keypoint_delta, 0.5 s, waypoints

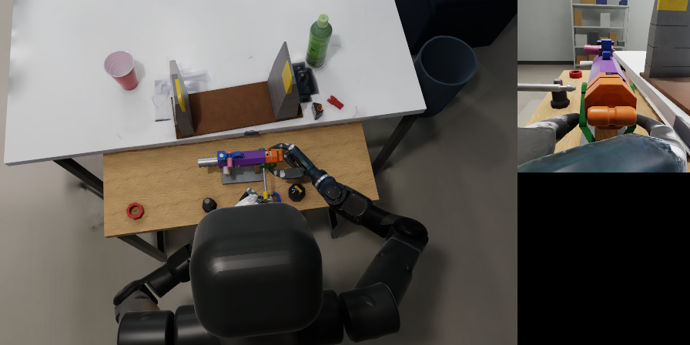R 21 1180 442, -100 1 -6, -6 -2 100, 53, tips -19 88 159, -25 160 173, -25 101 110, -42 106 103, -57 111 98. L 7 1156 326, 40 55 73, 78 -63 5, 15, tips 7 96 164, 3 128 176, 26 102 112, 42 102 104, 58 110 101. Camera 1219, -1 95 33, 100 1 0

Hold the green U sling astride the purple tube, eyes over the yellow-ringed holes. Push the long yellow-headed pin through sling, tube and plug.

R502496499497498547502500454t500500500i500501500 L500500500489509499511491501i500500500
